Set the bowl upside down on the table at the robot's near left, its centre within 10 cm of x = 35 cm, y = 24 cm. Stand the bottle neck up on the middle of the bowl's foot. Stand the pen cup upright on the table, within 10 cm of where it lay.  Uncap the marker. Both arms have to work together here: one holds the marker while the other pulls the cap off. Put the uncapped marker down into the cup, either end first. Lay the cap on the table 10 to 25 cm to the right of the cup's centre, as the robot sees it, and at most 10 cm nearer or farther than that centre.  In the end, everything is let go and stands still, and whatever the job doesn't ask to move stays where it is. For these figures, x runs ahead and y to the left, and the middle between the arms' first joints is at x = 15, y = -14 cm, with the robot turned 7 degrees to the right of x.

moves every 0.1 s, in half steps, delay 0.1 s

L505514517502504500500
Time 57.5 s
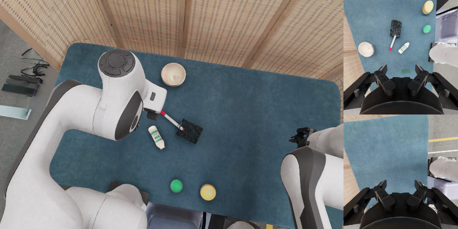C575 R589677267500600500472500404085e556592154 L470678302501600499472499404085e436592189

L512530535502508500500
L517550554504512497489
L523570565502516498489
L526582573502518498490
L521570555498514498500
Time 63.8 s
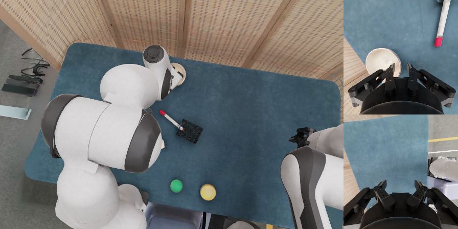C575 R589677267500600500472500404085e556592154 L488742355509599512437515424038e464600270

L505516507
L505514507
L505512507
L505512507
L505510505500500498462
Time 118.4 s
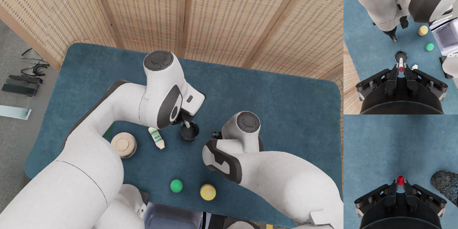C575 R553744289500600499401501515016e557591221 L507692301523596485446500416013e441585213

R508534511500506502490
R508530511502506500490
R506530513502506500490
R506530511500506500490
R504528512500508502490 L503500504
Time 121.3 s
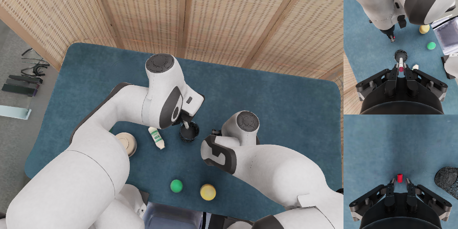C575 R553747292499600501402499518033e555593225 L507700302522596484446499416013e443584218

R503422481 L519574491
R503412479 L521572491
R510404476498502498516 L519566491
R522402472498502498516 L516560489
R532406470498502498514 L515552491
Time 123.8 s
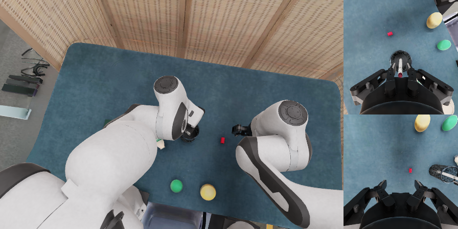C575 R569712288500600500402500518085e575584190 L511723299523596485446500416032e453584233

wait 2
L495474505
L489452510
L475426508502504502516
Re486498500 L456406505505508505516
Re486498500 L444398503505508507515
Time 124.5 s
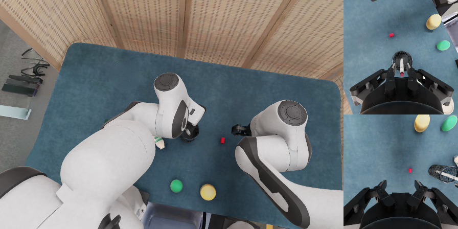C575 R568712288500600500402500518085e575584189 L511718300523596485445501417039e451584230

L423416488512518512520
L407442477517528519517
R502504500 L395470465522536525516
R500504498 L389490453523542527500
R498504500 L391516451522544525500
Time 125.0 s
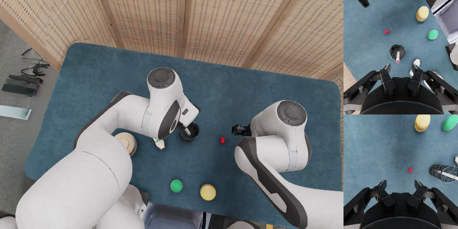C575 R569711288501600500402501518085e574584189 L501707300514599492433503426065e443584216

R498504500 L393534455522542525500
R498504502 L411538466519534519500
R498502502 L427554476519526515500
R501502504 L442560483516522512500
R501502504 L451562488512518512500
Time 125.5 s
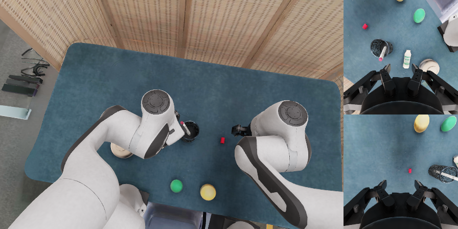C575 R568711288500600500402500518085e574584189 L487713294502600500419502442065e439586207

R501502504 L458558489510516511500
R501502504e487500506 L465552494508514511500
R501502504e485500505 L469548499506512509500
R503504504 L474542502501510508500
R503504504 L478538504501508508500
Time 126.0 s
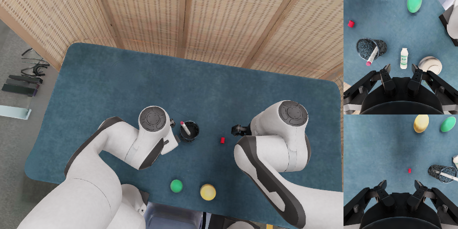C575 R568711288500600500402500518085e573584189 L483722291499600507415503448065e441585208

R501504504 L480534503499506508500
R499502504 L480534503501506506500
R499500506 L482532501501506506500
R499498506 L482532501501504506500
R501498504 L486528498
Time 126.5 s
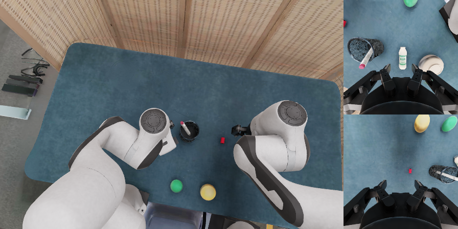C575 R568712287500600499402500518085e572584190 L481726292497600508413501451065e443584213

L493522495e470498550
L497516494e478500536
L499512496
L498510498
L496510501
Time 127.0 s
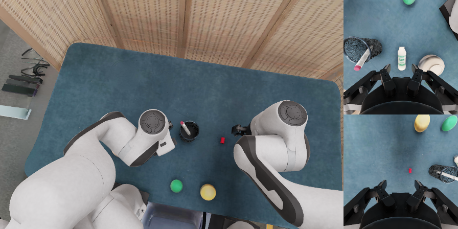C575 R568712288500600500402500518085e572584190 L480728292497600507413501452065e438584218

L496510501
L498508498
L498506500
hold
hold
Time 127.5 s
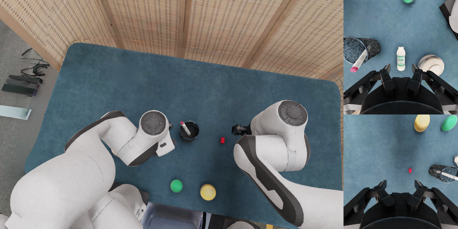C575 R568712288500600500402500518085e572584190 L479729291496600507413500451065e438584220

L501498504
L501496504
L501496504
hold
hold
hold
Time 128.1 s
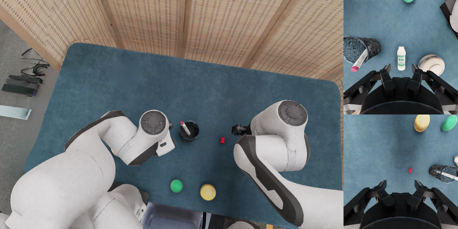C575 R568712288500600500402500518085e572584190 L479729292496600508413500452065e438584221

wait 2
L498518498
L496536501
L494566503500500500495
L493590505498498500495
L488582504
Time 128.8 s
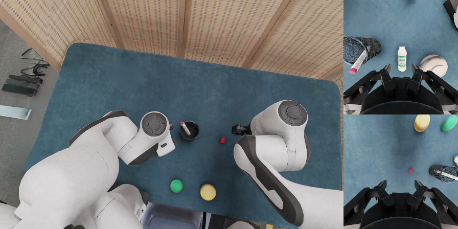C575 R568712288500600500402500518085e572584190 L480732292496600509412501452062e441584225

L488574504
L493560509
L498546512
L500538512
L500530510
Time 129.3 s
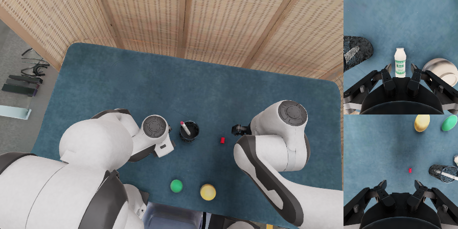C575 R568712288500600500402500518085e572584190 L478744292495600507413499451060e452586242

L502524510
L499518508
L497516509
L497510509
L499506508
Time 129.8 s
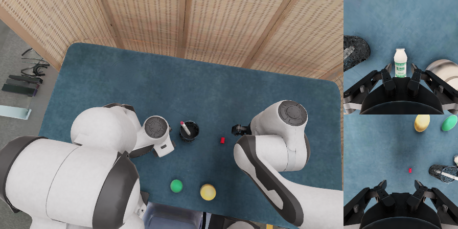C575 R568712288500600500402500518085e572584190 L478748292494600507413498451060e456588249

L501502508
L503500506
L503500506
L503500506
L503500504501500496460
L501502504502500498460
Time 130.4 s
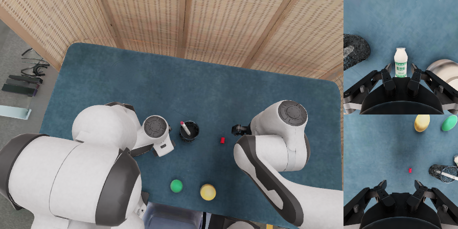C575 R568712288500600500402500518085e572584190 L478749293495600507413499451059e456588250

L498502502500500498460
L496502503500500500460
L498502500500500500465
L498502500500500500465
L498502500500500500465
